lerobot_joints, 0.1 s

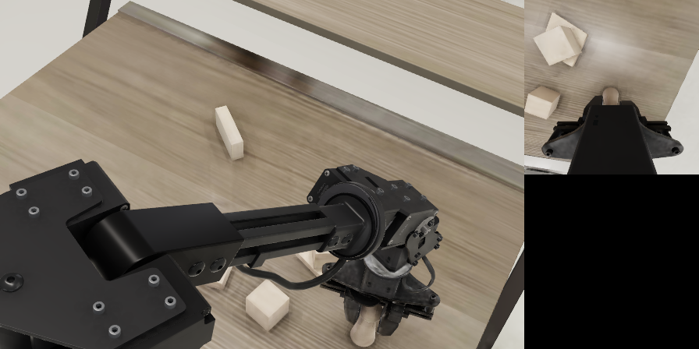R joints -19 11 24 0 55 -34, 285 -96 48, -1 1 -100, 25 -97 -1, 20. Camera -3 -168 601, 52 34 -78, 55 -83 0
{"j1.pos": -19.2, "j2.pos": 11.4, "j3.pos": 23.5, "j4.pos": 0.2, "j5.pos": 55.2, "j6.pos": -33.9, "grip.pos": 38}

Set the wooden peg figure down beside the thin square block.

{"j1.pos": -19.3, "j2.pos": 12.3, "j3.pos": 23.4, "j4.pos": 0.2, "j5.pos": 55.1, "j6.pos": -34.1, "grip.pos": 0}
